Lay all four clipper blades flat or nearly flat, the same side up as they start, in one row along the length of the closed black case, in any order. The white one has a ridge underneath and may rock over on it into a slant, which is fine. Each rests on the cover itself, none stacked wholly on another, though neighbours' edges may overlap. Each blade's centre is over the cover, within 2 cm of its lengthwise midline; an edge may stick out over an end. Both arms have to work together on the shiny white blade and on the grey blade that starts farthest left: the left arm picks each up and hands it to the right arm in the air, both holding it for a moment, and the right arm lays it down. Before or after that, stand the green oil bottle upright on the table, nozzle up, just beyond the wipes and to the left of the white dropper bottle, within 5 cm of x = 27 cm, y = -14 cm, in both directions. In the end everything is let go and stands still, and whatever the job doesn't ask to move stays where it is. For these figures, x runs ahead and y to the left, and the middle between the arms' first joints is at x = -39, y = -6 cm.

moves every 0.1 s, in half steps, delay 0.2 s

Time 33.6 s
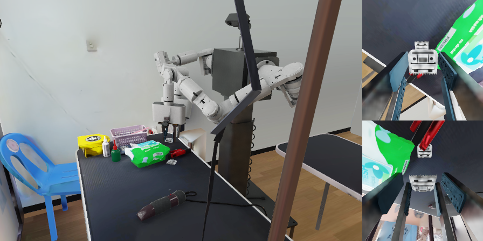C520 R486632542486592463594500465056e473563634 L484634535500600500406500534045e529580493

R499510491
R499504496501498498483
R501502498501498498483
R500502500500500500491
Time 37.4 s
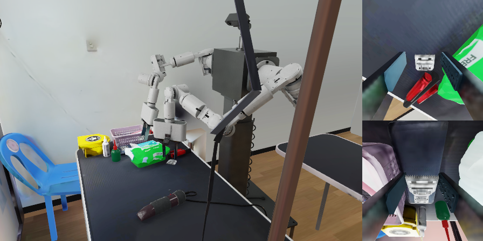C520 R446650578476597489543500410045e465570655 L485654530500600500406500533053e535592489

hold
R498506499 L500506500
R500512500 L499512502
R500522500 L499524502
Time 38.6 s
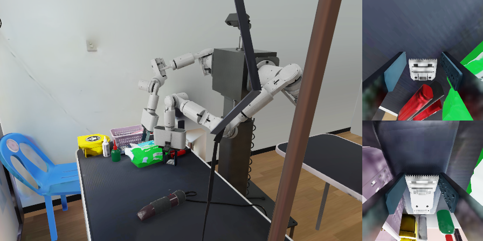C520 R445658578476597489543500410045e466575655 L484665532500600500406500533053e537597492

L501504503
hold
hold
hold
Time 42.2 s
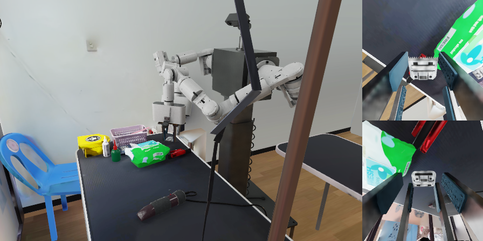C520 R487629545486592463594500465057e471563636 L484634535500600500406500533045e529579492

R499504497
R499508496
R500512489
R497518486500498500500
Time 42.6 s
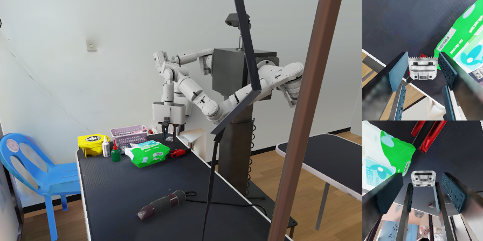C520 R487629545486592463594500465057e471563636 L484634535500600500406500533045e529579492

R497520484
R497520484
R498514489
R498510493
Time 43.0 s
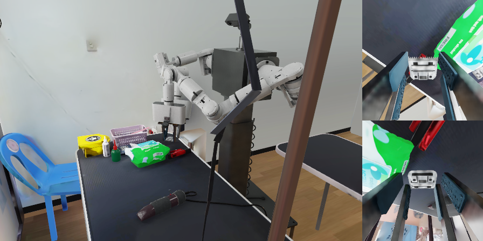C520 R486633542487592463594500466057e473565635 L484634535500600500406500533045e529579492

R499504496500498500481e499490497
R501500498500498500481e498488499
R500498500500500500490
R500500500500500500494
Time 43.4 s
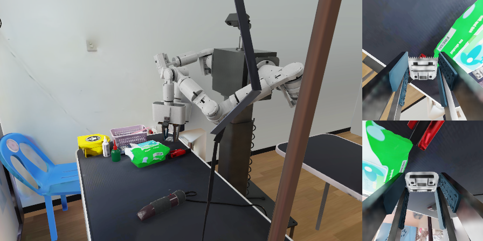C520 R486635541487592463594500466049e473566634 L484634535500600500406500533045e529579492

R500500500500500500494
R500500500500500500494
R500500500500500500504
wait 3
L500500500500502500514
L500500500500502500511
L500500500500500500505
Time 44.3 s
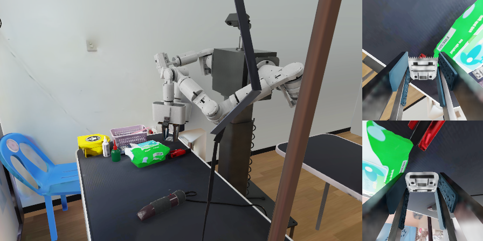C520 R486635541487592463594500467045e473565634 L484634535500600500406500534048e529579492

hold
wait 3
L500498489
L499496478
R498500512 L502490454500506500500
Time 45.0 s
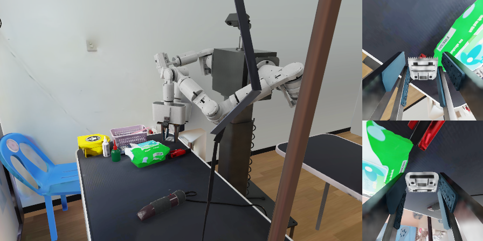C520 R486635541487592463594500467045e473565634 L484634534500600500406500534056e529579491

R496498524 L506484432500510500500
R480498550503510499500 L516478410500520500512
R469500574505520498500 L525474396500530500512
R448504590510540495500 L534474389498536499518
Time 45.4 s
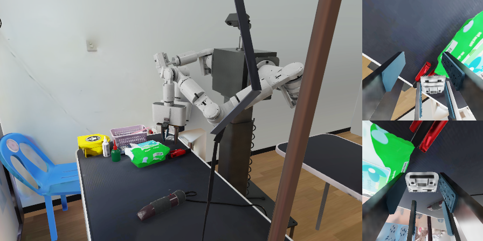C520 R486634544487592463594500466045e472565637 L485631523500600500409500541059e530580482

R435506598515556493500 L539472387498540499513
R427508601517566489500 L536474394500538500515
R425510600516572487500 L533476403500536500510
R430524587511560487500 L525482432500524500508
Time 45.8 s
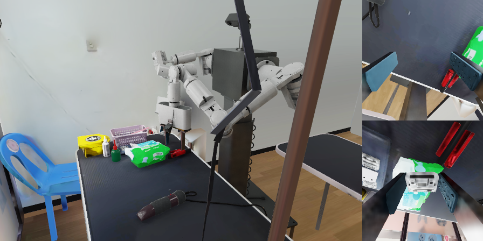C520 R475636563481595477577500437045e467563645 L492626501500600500424500565083e534580464

R435536572509546488500 L516488457500514500500
R448552549505528491500 L507494481500508500500
R461562531501512496500 L500498494
R475548516
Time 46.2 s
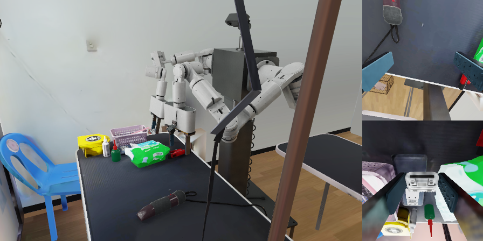C520 R460641580483598491546500411045e465565653 L497623488500600499436501577093e539579452

R486532510
R492516504 Le501492492
R497504501 Le501492492
hold
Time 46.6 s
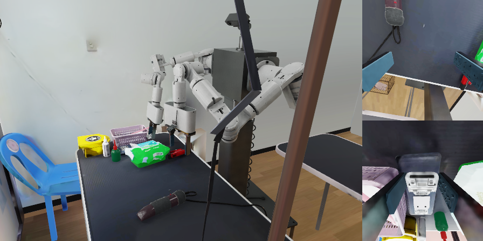C520 R456650583484598492543500410045e465569657 L497622487500600500436500577093e539579452

hold
hold
R500506500
R500512500
R500522500
